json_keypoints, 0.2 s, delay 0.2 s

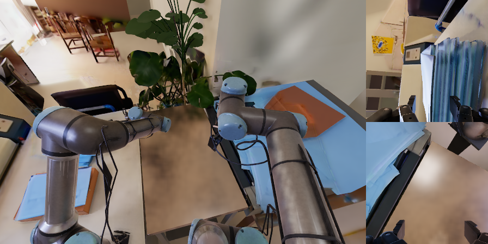R 365 -227 280, -1 0 -100, -65 76 0, 88. L 597 420 122, -3 98 -18, 10 -17 -98, 55. Camera -54 -67 898, 67 0 -74, -2 -100 -2
{"right": {"points": [365.3, -227.6, 400.3, 399.4, -268.5, 280.1, 329.7, -186.5, 280.6]}, "left": {"points": [600.5, 302.4, 142.9, 600.5, 414.0, 85.1, 593.4, 426.9, 158.2]}}

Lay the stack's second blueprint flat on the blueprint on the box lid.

{"right": {"points": [365.1, -227.5, 400.2, 399.2, -268.5, 280.0, 329.5, -186.4, 280.4]}, "left": {"points": [598.6, 321.9, 137.6, 596.7, 438.5, 104.5, 593.5, 443.0, 138.4]}}
